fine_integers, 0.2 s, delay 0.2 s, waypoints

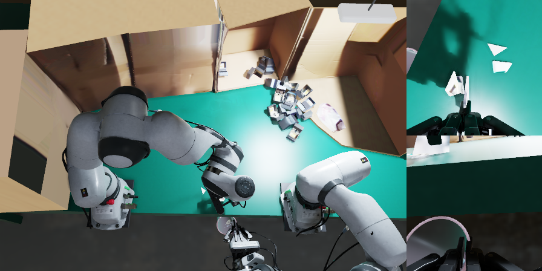R -99 -132 -110, 92 11 -37, 8 -99 -10, 7. L 11 -82 23, 19 9 -98, 87 44 21, 3. Camera -300 29 1284, 42 -1 -91, 2 -100 1
-9894,-13156,-11020,-24984,-223,-16871,667,1123,-8186,2265,15762,25681,2730,283

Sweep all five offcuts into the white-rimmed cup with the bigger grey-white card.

-9929,-13180,-11009,-25030,-244,-16887,2,-863,-9021,1665,15736,25612,2852,0
